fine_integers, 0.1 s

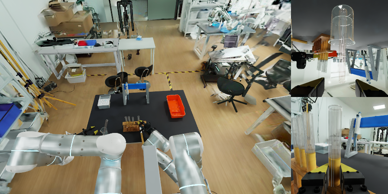R 635 41 105, 78 63 -4, 63 -78 1, 18. L 553 446 160, 57 -81 -14, 82 57 0, 44. Camera -112 23 1243, 69 -5 -72, -8 -100 -1
63550,4138,10477,-18688,-6659,-18017,1778,55281,44551,15984,8168,15620,-7081,4422

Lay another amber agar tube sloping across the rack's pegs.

63577,4247,10892,-18685,-6648,-18001,0,55274,44549,15973,8169,15630,-7077,4522
